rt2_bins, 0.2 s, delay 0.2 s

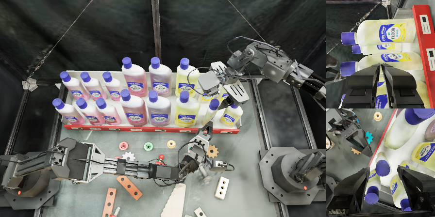R 209 -187 214, -15 30 -94, 90 43 0, 53. L 161 -180 127, 80 -58 -15, -10 11 -99, 0. Camera -140 -20 875, 44 1 -90, -1 -100 -2

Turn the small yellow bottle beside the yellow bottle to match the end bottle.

0 128 128 124 128 128 128 0 127 127 127 128 128 128 255
